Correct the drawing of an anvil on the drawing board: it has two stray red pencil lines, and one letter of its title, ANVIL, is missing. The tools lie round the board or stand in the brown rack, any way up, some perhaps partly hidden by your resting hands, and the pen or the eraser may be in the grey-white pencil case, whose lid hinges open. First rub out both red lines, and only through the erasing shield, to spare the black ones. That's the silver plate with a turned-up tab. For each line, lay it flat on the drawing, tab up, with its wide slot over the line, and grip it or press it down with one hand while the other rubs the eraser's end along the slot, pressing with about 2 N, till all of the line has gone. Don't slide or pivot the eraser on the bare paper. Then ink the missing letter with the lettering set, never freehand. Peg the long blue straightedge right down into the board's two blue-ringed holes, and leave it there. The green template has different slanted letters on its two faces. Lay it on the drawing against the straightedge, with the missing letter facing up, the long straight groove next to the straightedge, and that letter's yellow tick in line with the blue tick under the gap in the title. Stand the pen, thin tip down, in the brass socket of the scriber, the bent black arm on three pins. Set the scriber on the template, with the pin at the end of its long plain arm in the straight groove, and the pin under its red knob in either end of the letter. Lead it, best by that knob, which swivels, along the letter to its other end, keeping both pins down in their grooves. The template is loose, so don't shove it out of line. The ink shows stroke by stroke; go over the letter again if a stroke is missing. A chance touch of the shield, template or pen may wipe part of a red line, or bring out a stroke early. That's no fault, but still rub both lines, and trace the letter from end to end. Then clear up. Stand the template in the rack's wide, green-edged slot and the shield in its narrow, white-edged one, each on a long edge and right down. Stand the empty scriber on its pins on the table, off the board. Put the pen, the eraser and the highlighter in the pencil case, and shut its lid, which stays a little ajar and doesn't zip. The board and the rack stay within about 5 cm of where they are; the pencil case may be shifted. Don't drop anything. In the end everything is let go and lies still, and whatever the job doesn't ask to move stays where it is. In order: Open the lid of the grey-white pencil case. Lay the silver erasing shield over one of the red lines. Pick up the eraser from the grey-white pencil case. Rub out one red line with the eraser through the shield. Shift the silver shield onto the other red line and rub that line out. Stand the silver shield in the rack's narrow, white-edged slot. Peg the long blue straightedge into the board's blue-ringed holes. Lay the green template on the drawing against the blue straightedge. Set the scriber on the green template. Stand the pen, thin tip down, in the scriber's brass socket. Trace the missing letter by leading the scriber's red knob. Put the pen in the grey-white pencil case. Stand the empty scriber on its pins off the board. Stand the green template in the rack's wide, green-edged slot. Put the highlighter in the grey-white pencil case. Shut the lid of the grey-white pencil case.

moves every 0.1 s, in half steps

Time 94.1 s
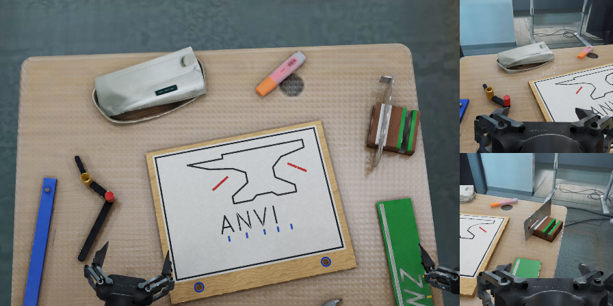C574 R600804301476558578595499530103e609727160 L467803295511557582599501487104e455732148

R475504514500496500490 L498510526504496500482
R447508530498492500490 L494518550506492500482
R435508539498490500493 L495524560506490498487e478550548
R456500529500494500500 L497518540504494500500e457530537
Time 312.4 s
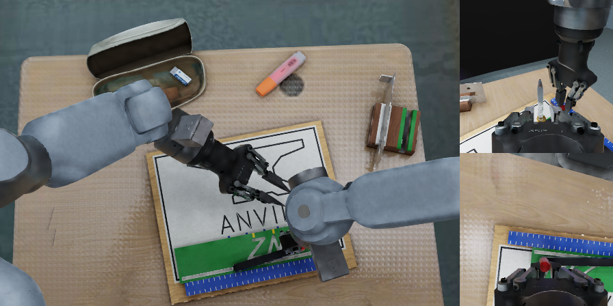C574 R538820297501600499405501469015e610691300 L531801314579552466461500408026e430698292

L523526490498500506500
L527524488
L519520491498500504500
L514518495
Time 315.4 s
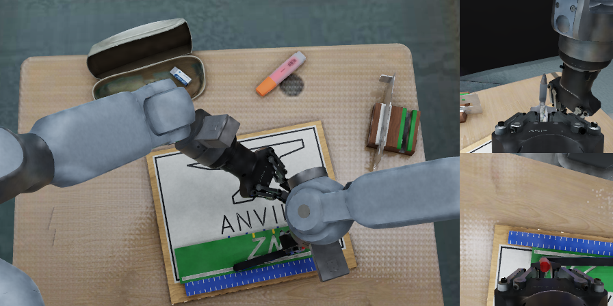C574 R538820297501600499405501469015e610691300 L539795311577554465461496408010e429696293

hold
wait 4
R500500498500500500515
R500500498500500500515
R500500498500500502512
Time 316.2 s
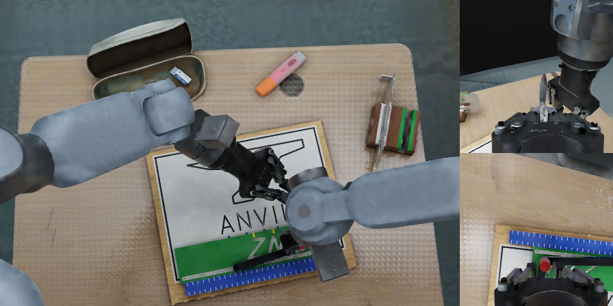C574 R539820297501600500405501469027e610691300 L539796311577554465461496408010e429696293

hold
R498500496
R496498494
R496498494
R496468496
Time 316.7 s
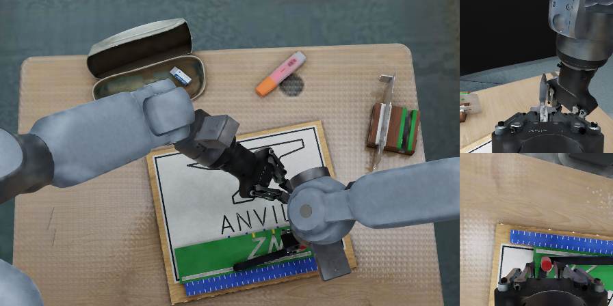C574 R539820298501600500405501470029e611691300 L539796311577554465461496408010e429696293

R496440496
R490454497
R491482493
R497498490
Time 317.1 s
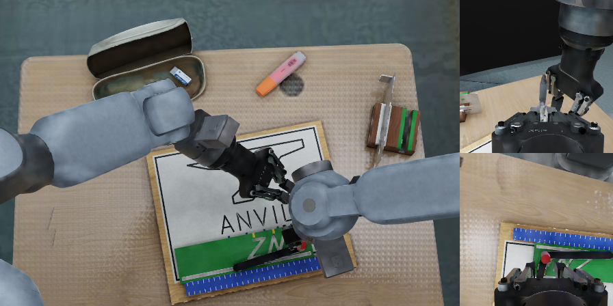C574 R539813298501600501405501470029e613686299 L539796311577554465461496408010e429696293

R497498492
R497498492
R497498492
R497498492
R497498492
R498498496
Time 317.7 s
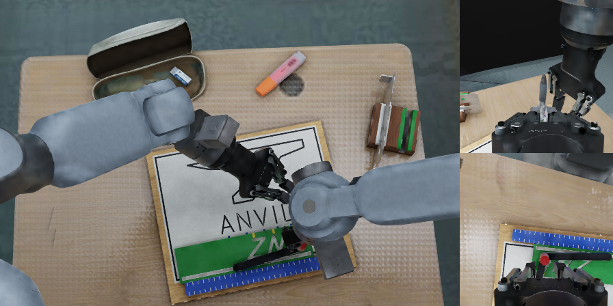C574 R539813297501600500405501470029e613686299 L539796311577554465461496408010e428695293

hold
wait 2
L477498506514510505491
L455496512525520508491
L446488520529522510491
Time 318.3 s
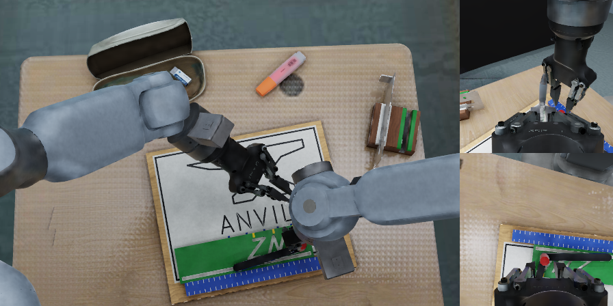C574 R539813297501600500405500469029e613686299 L532796313571561465453505412010e427691293

L447492516529524510491
L449490514529524510491
L449492514529522510491e475466488
L447490512529524510491e471470486
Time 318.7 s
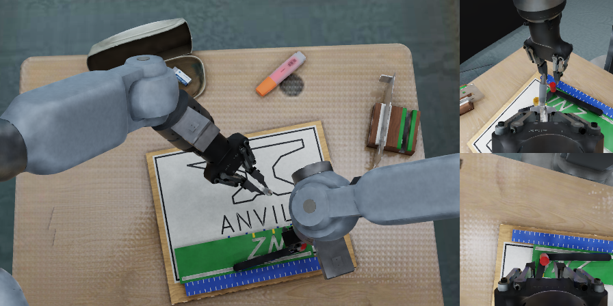C574 R539813297500600500405500469029e613686299 L520795316559575469437519425010e423683291

L451490512529524510491
L453488514529524508491
L449490510527524508491
L447492510527522510491
